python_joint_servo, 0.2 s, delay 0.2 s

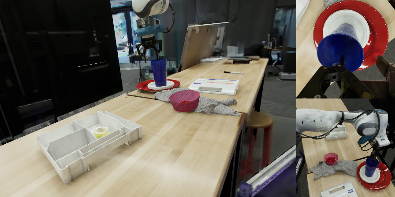R joints 2 34 10 -72 -16 107 41, 729 85 171, 6 -15 -99, 43 89 -11, 64. Camera -65 588 268, 82 -47 -32, -52 -85 -8
arm.servo_j([0.039, 0.585, 0.183, -1.260, -0.282, 1.870, 0.708])
arm.gripper.move(0.064)

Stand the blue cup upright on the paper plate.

arm.servo_j([0.074, 0.625, 0.183, -1.024, -0.283, 1.662, 0.686])
